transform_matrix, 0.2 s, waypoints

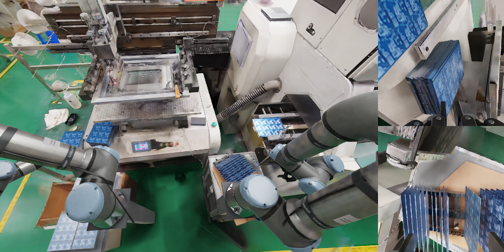R 154 -567 135, 25 25 -94, -85 -41 -33, 88. L 347 645 166, 74 -51 -44, 37 -25 90, 13. Camera -92 -32 998, 55 -6 -83, -7 -100 2
right matrix: 0.469 -0.848 0.245 0.154 -0.877 -0.414 0.246 -0.567 -0.107 -0.330 -0.938 0.135; gripper: 0.088
left matrix: 0.569 0.365 0.737 0.347 0.822 -0.248 -0.512 0.645 -0.004 0.897 -0.441 0.166; gripper: 0.013

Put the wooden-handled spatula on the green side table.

right matrix: 0.469 -0.848 0.246 0.153 -0.877 -0.414 0.245 -0.566 -0.106 -0.331 -0.938 0.134; gripper: 0.087
left matrix: 0.574 0.367 0.732 0.326 0.819 -0.248 -0.518 0.633 -0.008 0.896 -0.443 0.200; gripper: 0.055
